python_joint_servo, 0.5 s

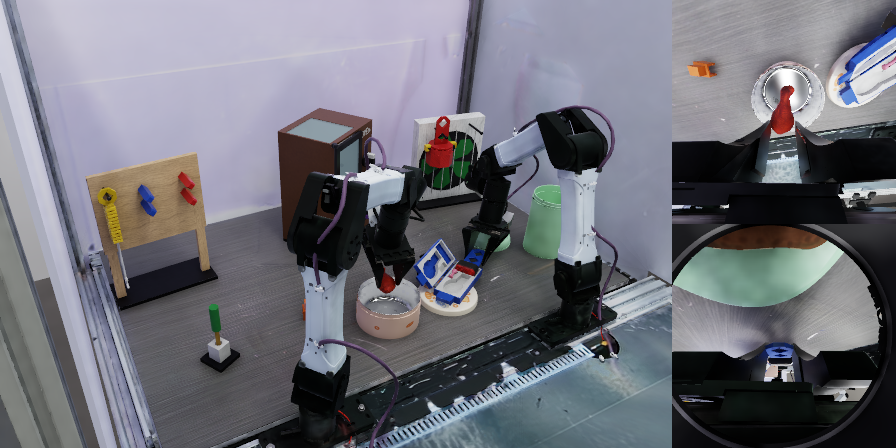R joints -5 107 65 -58 -14 56, 264 -258 29, -14 25 -96, -88 -48 0, 38. L joints -56 93 75 -57 -14 -42, 197 48 117, 33 -7 -94, -20 -98 0, 34. Camera -624 606 853, 75 -40 -52, -47 -88 0
right.servo_j([-0.082, 1.859, 1.129, -1.008, -0.243, 0.970])
right.gripper.move(0.038)
left.servo_j([-0.976, 1.628, 1.309, -0.993, -0.239, -0.737])
left.gripper.move(0.034)

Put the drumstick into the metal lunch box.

right.gripper.move(0.000)
left.servo_j([-0.967, 1.674, 1.112, -0.732, -0.235, -0.721])
left.gripper.move(0.000)
